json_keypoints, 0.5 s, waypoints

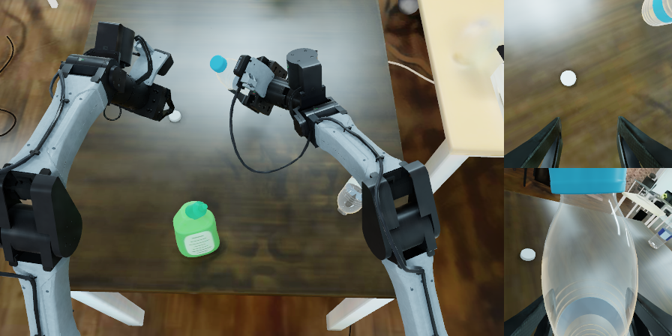R 595 39 147, 54 78 -31, 80 -38 45, 60. L 528 207 138, 39 -29 -87, -41 -90 12, 49. Camera 2 1 883, 45 1 -89, 3 -100 1
{"right": {"points": [529.2, -54.9, 183.7, 562.2, 54.2, 128.8, 626.8, 23.5, 165.3]}, "left": {"points": [481.0, 242.4, 242.7, 513.4, 176.1, 142.0, 541.9, 238.4, 133.8]}}

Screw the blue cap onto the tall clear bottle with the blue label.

{"right": {"points": [562.2, -217.0, 183.9, 574.0, -95.0, 158.7, 639.6, -120.5, 164.5]}, "left": {"points": [522.3, 233.8, 177.3, 555.9, 183.1, 68.2, 578.4, 249.1, 66.7]}}
